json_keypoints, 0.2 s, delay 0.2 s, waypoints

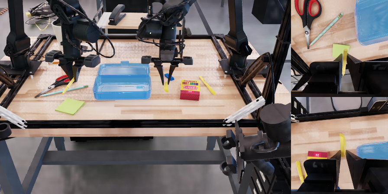R -209 -140 75, -40 2 -91, 9 100 -1, 12. L -226 181 95, -14 4 -99, -25 -97 0, 8. Camera -1076 -57 586, 83 -1 -55, -1 -100 0
{"right": {"points": [-160.9, -143.1, 184.4, -210.8, -156.3, 75.0, -208.0, -124.4, 74.5]}, "left": {"points": [-209.2, 176.8, 213.8, -229.6, 168.0, 95.1, -222.6, 195.0, 95.2]}}

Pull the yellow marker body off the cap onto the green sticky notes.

{"right": {"points": [-160.1, -143.4, 172.7, -209.7, -151.3, 63.2, -207.9, -131.4, 62.8]}, "left": {"points": [-215.8, 193.1, 192.9, -235.5, 190.8, 74.2, -230.3, 210.1, 74.6]}}
